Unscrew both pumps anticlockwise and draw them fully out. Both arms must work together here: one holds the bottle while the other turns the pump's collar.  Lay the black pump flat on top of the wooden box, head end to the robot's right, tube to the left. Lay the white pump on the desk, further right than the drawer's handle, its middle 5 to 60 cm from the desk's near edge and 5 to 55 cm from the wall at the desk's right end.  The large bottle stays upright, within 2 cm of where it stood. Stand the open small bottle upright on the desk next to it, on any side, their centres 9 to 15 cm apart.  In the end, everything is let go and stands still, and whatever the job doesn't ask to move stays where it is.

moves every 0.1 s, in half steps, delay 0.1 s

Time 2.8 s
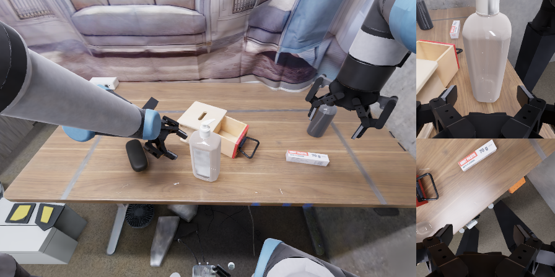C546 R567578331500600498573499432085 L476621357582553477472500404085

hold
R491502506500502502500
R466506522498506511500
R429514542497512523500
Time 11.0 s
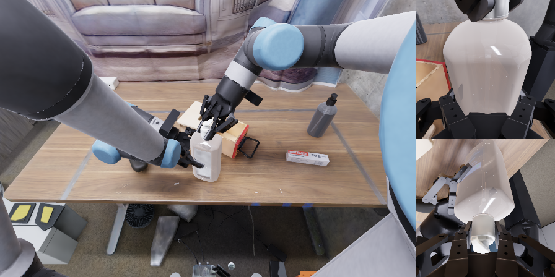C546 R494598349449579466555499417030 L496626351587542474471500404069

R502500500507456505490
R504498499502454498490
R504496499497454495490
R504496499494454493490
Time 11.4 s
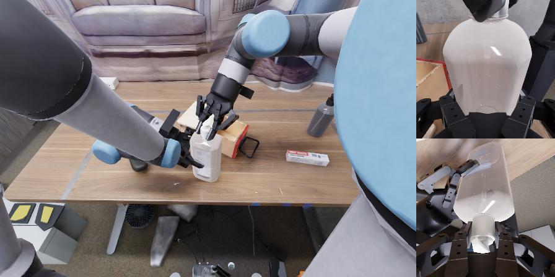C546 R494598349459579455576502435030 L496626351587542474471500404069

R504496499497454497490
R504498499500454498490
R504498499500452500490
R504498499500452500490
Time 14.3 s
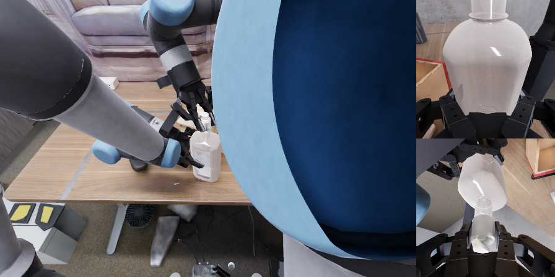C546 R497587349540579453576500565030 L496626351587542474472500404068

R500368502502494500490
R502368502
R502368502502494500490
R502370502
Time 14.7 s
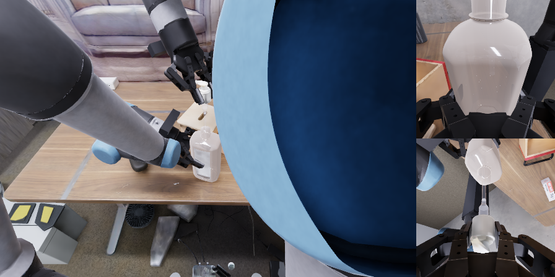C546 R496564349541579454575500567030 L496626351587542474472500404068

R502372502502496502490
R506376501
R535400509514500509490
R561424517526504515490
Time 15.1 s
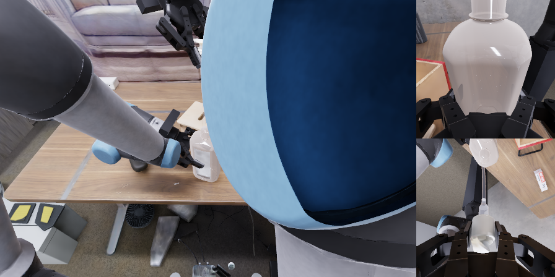C546 R497542349541580456574500568030 L496626351587542474472500404068

R585442522535506521490
R586440520535508521490
R588440519535508521490
R586440520538510522490
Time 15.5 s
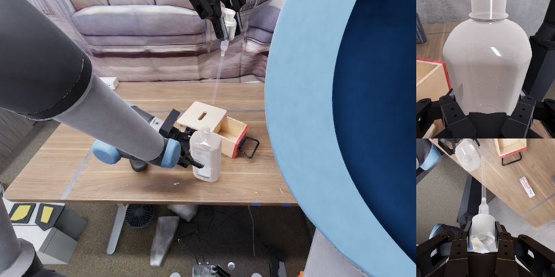C546 R510532353530591471576496564030 L496626351587542474472500404068

R586440520538510522490
R586440518538510522490
R557460510523506513490
R527480502511502506490
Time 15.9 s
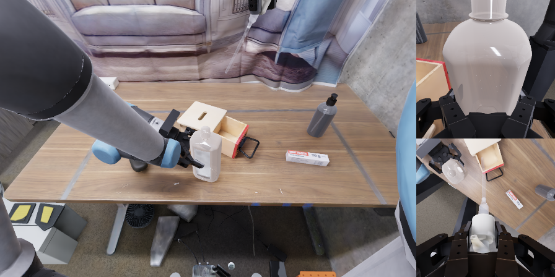C546 R525522357516598491581492559030 L496626351587542474472500404068

R504496499
R504496499
R503496497
R503496497
R502498498
R502498500
hold
R506504507
R513520524499502506490
R528542553499506515490
R547568582501510522490
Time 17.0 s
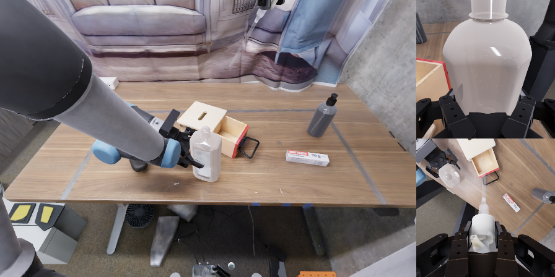C546 R528522359512599494582493558030 L496626351587542474472500404068

R568590606504512528490
R594610619509512533490
R620622625514512536490
R648632625518514537490
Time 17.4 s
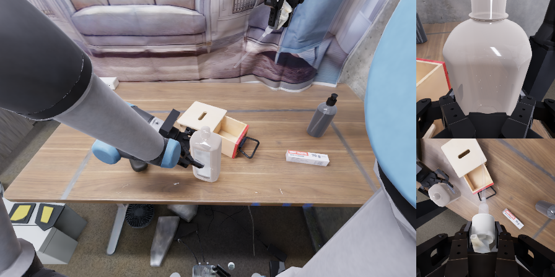C546 R541538377494600498585506552030 L496626351587542474472500404068

R673636617525516538490
R698638600531516536490
R715636575538516533490
R726630548543516527490
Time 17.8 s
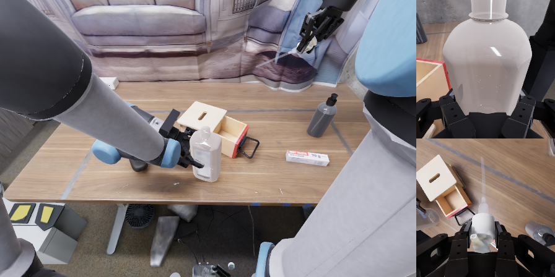C546 R578564399470594519587518545030 L496626351587542474472500404068

R724620520548516522490
R718608493549516516490
R704596469547516510490
R686582451546516504490
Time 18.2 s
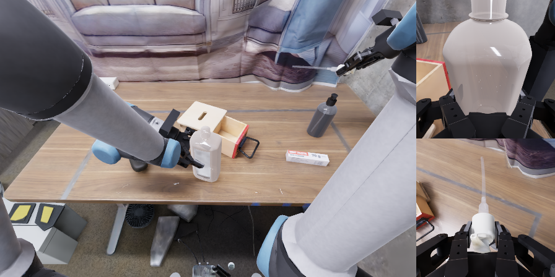C546 R613582400464582546589516542030 L496626351587542474472500404068

R660568438543516499490
R631552436538514496490
R602540441530512495490
R574530453521508495490
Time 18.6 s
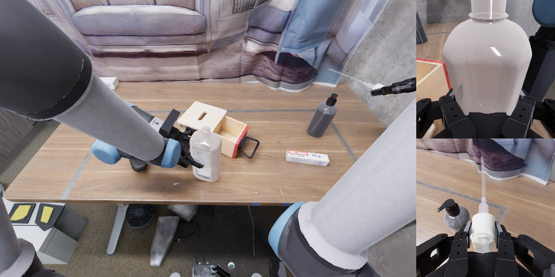C546 R643593389471565570594503535030 L496626351587542474472500404068

R544520468514506497490
R519512485506502499490
R503506497
R498504500
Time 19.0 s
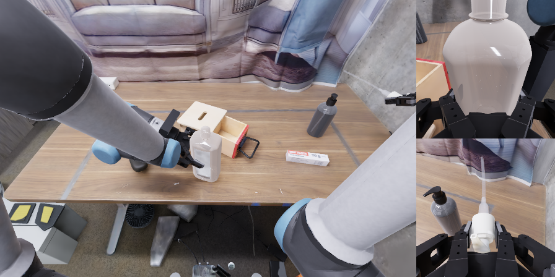C546 R649595385474562575594499533030 L496626351587542474472500404068

R498504500
R498504500
R498504500
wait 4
R505522503
R512578508
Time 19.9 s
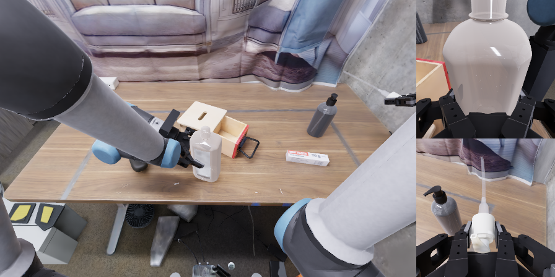C546 R649596385474562574594500533030 L496626351587542474472500404068

R516648509
R510698506
R498710498
R486684493
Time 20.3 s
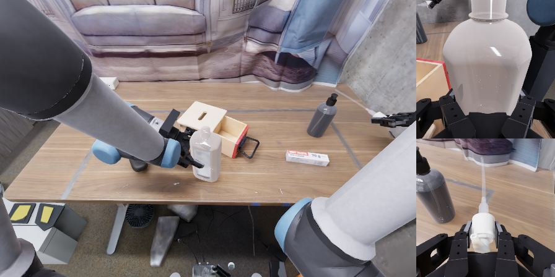C546 R651622386474562574594500533030 L496626351587542474472500404068

R482626492
R489558496
R498514498
hold
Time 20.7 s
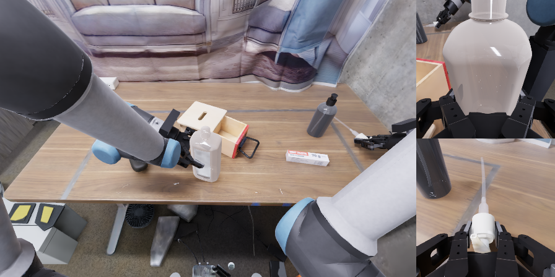C546 R649643385474562574594500533030 L496626351587542474472500404068

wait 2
R500502500
R500504500
R500506500
R502506502
R502506502
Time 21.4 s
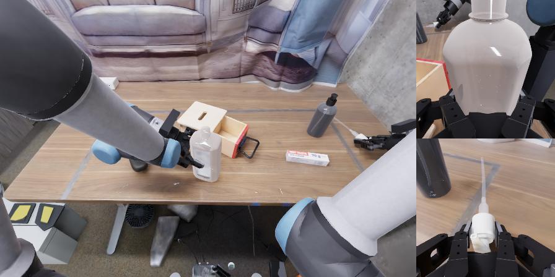C546 R649644385474562574594500533030 L496626351587542474472500404068

R502506500
R500504500
R500506500
R500506500
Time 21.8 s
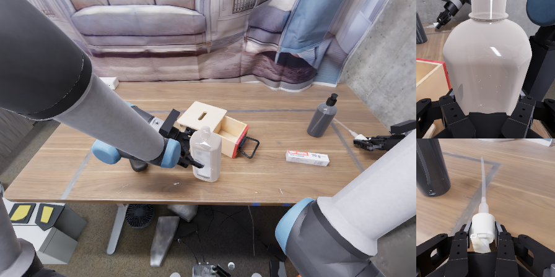C546 R649644385474562574594500533030 L496626351587542474472500404068

R500506500
R500506500
R500506500
R500504500
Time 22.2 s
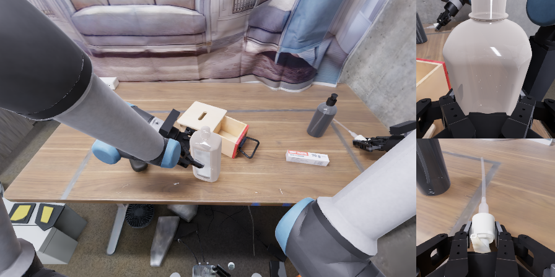C546 R649645385474562574594500533030 L496626351587542474472500404068

hold
hold
hold
R500502500500500500530 L500500500500500500516
R500502500500500500530 L500500500500500500516
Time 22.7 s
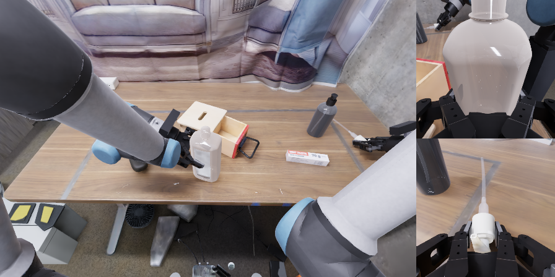C546 R649646385474562574594500533030 L496626351587542474472500404068

R500500500500500500530 L500500500500500500516
R500500500500500500523 L500500500500500500513
R500500500500500500509
hold
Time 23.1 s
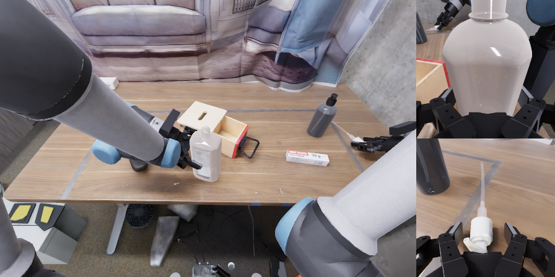C546 R649646385474562574594500533060 L496626351587542474472500404084

hold
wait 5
R507470486 L466476512503500505500
R512442471 L431454521505500513500
R512406471 L406432529506500519500
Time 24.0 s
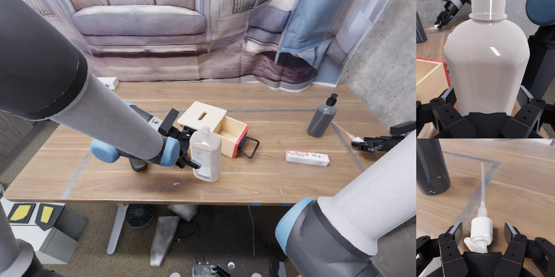C546 R649643383474562574594500533060 L493624351586544474471499404084

R508392480 L406432529506500519500
R503424493 L441454521505500511500
R503464495 L474480512
R504496499 L499498504
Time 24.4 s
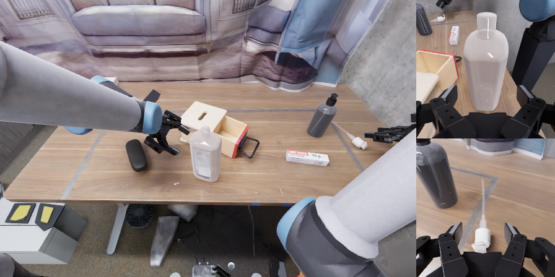C546 R650629380474562574594500533060 L479614355581553475471499404084

L499498504
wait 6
R499492513489510506500
R495484524476520513500
R491478533467528518500
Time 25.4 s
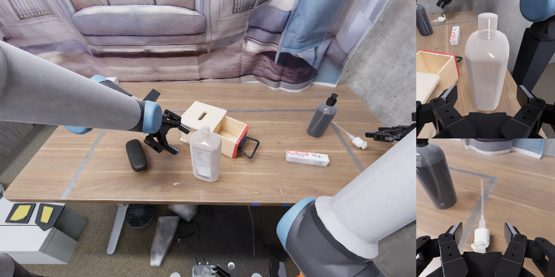C546 R650628381475564573595503530060 L479614356581553476471500404084

R489478533467528518500
R489478533469526517500
R489478533469526517500
R489478533467526518500
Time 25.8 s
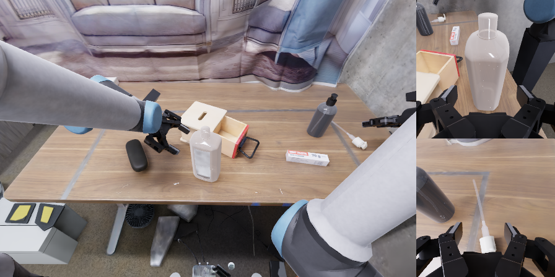C546 R649624387479575563598518511060 L479614356581553476471500404084

R489478533467528518500
R487478532467526518500
R486478530469526517500
R484478528467526518500
